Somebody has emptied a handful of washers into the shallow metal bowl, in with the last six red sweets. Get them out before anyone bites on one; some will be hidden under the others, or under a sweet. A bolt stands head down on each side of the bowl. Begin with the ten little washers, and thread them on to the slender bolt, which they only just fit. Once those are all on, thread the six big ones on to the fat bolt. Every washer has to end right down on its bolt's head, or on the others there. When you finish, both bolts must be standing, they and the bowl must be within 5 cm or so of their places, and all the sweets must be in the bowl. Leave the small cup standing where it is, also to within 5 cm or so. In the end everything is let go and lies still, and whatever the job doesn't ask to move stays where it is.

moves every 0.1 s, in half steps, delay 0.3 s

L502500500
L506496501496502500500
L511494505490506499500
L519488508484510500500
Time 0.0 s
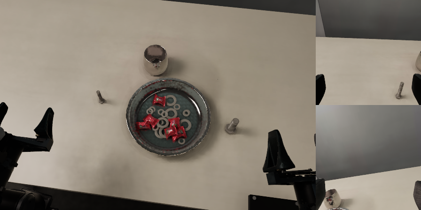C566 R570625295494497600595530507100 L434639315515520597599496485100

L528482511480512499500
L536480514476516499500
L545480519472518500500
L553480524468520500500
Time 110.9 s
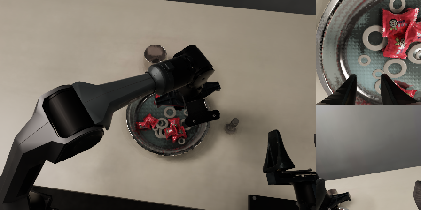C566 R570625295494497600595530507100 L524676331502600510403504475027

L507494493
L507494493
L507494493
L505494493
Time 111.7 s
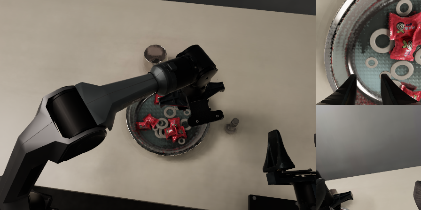C566 R570625295494497600595530507100 L526675331504600509403506476027

hold
L500510502
L498520502499500504500
L498530502497500504500
L498534502497500506500
L498534502497500506500
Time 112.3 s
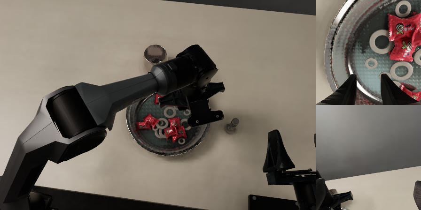C566 R570625295494497600595530507100 L526676331503600508403505476027

L499532504497500504500
L499532504
L499532504499500504500
L501526506
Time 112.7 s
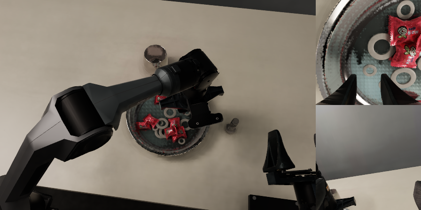C566 R570625295494497600595530507100 L526680331500600506403502476027

L503520506
L503514508
L503510508
L503508508
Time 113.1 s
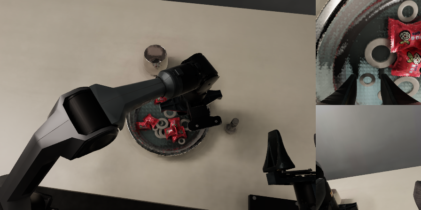C566 R570625295494497600595530507100 L525685330497600504403499477027

L503508508
L501508506
L501506506
L501504506
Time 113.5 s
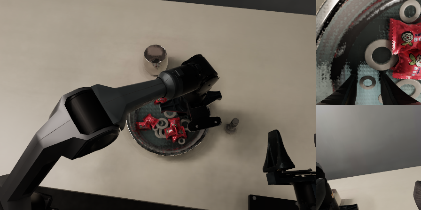C566 R570625295494497600595530507100 L526686331497600504403499477027

L501504506
L501506506502498498485
L499504504500498498485
L498504502500498500492
L496504500500500502495
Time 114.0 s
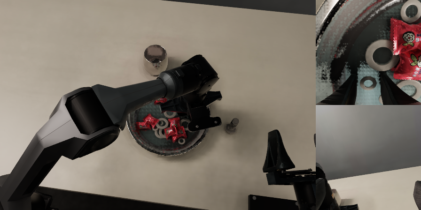C566 R570625295494497600595530507100 L526686331498600505403499477020

L498504498500500502495
L496504500500500502495
L496504500500500500505
L496504500
L498496498
L498488498
L498470498
